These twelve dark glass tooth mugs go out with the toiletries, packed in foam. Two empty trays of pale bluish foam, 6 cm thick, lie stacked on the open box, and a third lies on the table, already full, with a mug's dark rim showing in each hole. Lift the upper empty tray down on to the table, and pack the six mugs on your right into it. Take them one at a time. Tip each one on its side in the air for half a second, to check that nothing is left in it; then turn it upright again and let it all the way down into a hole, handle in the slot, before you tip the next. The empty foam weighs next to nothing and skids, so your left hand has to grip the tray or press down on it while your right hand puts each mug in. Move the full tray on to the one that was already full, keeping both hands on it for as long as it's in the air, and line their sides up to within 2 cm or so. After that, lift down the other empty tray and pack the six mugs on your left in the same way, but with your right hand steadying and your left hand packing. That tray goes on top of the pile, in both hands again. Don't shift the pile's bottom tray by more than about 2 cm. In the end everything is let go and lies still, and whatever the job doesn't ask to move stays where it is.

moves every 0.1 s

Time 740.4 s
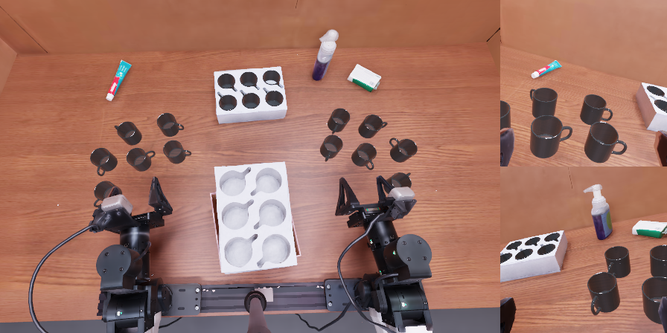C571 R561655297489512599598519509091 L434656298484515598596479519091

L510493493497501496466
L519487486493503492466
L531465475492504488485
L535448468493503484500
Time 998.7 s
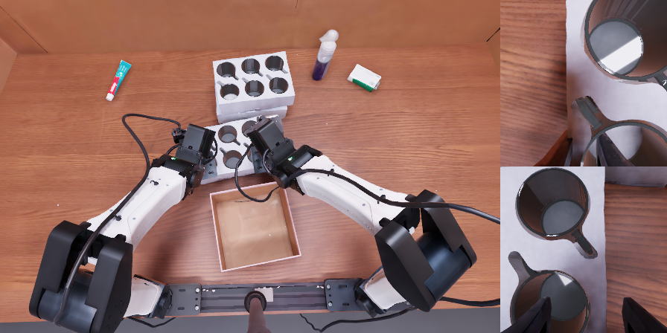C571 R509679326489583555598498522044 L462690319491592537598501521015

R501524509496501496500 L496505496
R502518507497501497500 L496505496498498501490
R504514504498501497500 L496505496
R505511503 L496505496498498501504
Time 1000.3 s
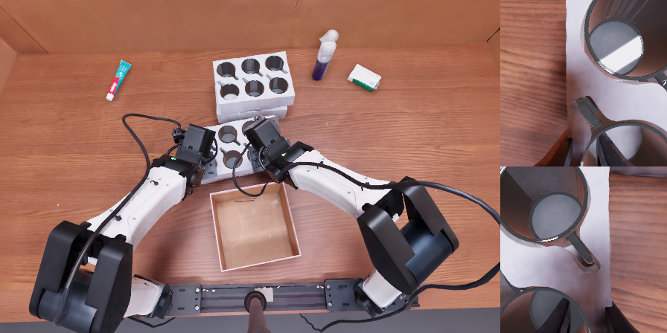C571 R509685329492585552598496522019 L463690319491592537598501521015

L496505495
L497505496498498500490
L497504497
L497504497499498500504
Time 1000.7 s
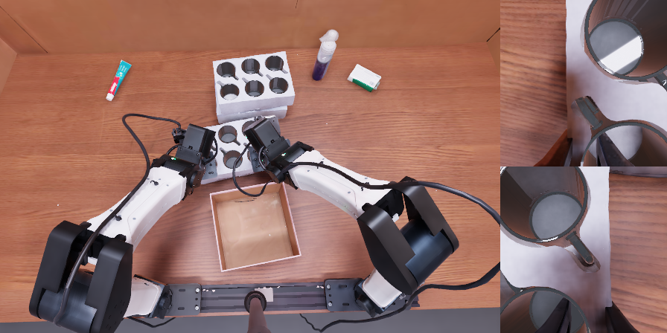C571 R509685329492585552598496522019 L463690319491592537598501521015

L497504497
L497505496498498500490
L496505496
L496505496498498500504
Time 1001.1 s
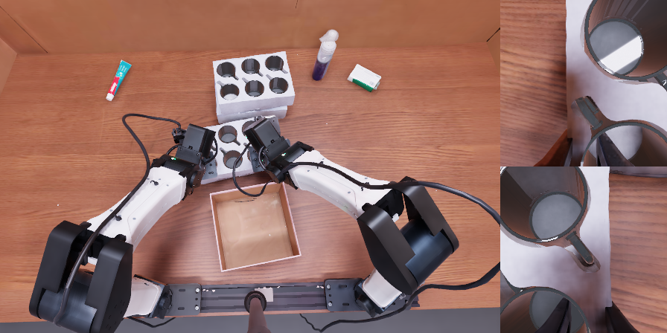C571 R509685329492585552598496522019 L463690319491592537598501521015

L497504497
L497504497499498500490
L497504497
L497505496498498500504
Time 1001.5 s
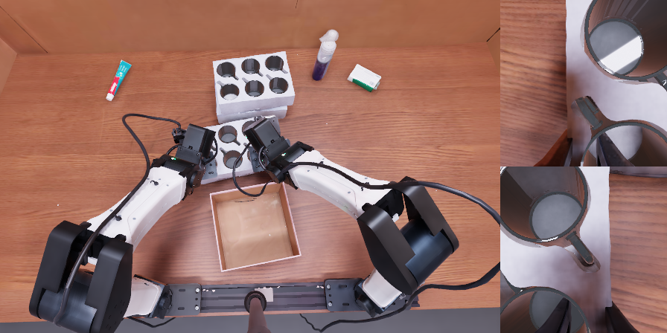C571 R509685329492585552598496522019 L463690319491592537598501521015

R501490500501500500490 L496495495500498501500
R501480499503501500490 L496484496501498501490
R501462499505501501490 L497466496504498501490
R501444500508501502490 L497448497506498501504
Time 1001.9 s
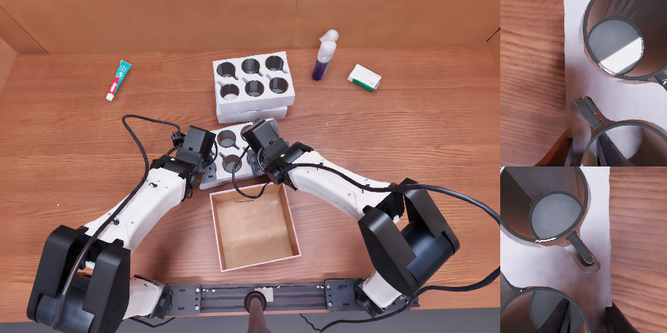C571 R508685326491587549597496524019 L462690315491594533598502522015

R503443508511503502490 L498448509511499501500
R504448516513504503490 L498454519513500501490
R504461516511505502490 L498467519511500502490
R504468513509504502490 L498473516509500502504
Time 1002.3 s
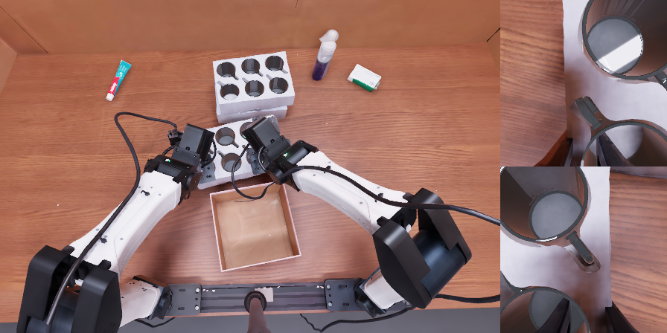C571 R508679325491586550597496525019 L462684313491594534597502522015

R503469513509504502490 L498473515509500502500
R504469513509504503490 L498473515509500502500
R503471512508504502490 L498476514509499501490
R503479509506503502490 L498483510507499501490
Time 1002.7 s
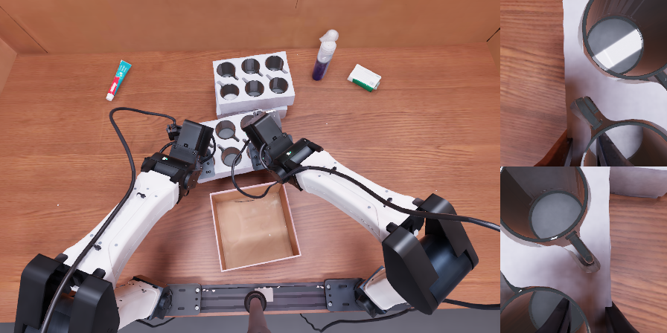C571 R508673327491583555597495523019 L462678316491591540598501521015

R502489505503503502490 L498492504503498501504
R502497502 L497500501
R501499502 L498501501
L498501501500498500490
